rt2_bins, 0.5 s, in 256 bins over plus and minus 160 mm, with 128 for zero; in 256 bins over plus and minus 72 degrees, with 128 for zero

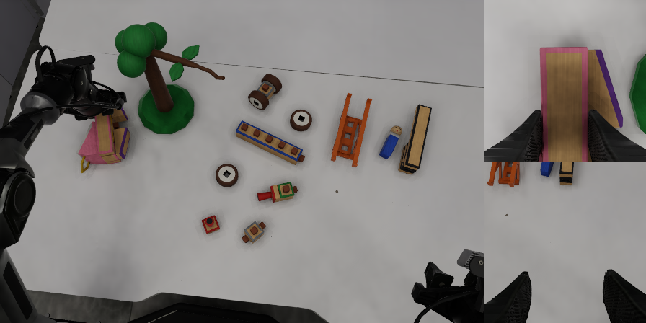R 198 -323 262, 60 -5 -80, -9 -100 -1, 49. L 474 358 70, 23 9 -97, 35 -94 0, 31. Camera 108 -23 870, 34 5 -94, 15 -99 0

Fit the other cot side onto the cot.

0 128 128 128 128 128 128 129 120 127 110 127 134 127 205
